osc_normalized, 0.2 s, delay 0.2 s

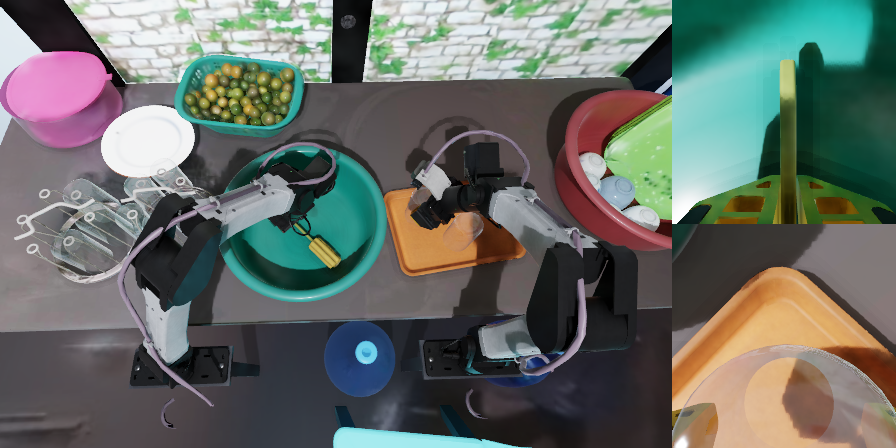R 341 -235 75, 35 44 -83, 79 -62 0, 61. L 347 100 23, 29 28 -91, 69 -73 0, 5. Camera -24 -17 823, 39 -1 -92, -3 -100 0

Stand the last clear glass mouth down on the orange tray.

[0.000, 0.003, 0.000, 0.000, 0.000, 0.000, 0.57, 0.001, 0.001, -0.003, 0.000, 0.000, 0.000, 1.00]
